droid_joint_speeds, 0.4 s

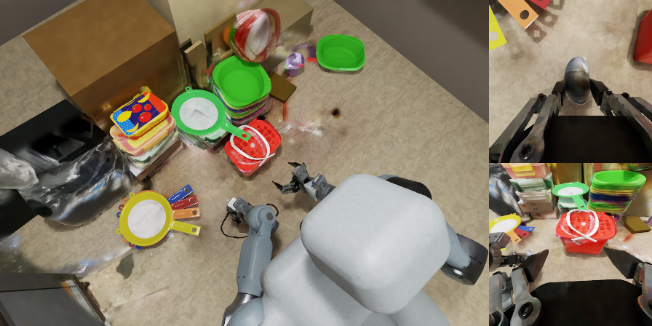R joints -113 73 27 123 11 -13 3, 306 -200 235, 82 13 -56, 15 -99 -1, 101. L joints 64 -78 21 -93 -65 20 -71, 331 18 78, 42 8 -91, 21 -98 1, 41. Camera 107 162 1449, 25 -22 -94, -66 -75 0

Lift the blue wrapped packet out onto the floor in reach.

[0.00, 0.00, 0.00, 0.00, 0.00, 0.00, 0.00, 0.00, -0.13, -0.09, 0.13, 0.43, 0.01, -0.22, 0.22, 1.00]
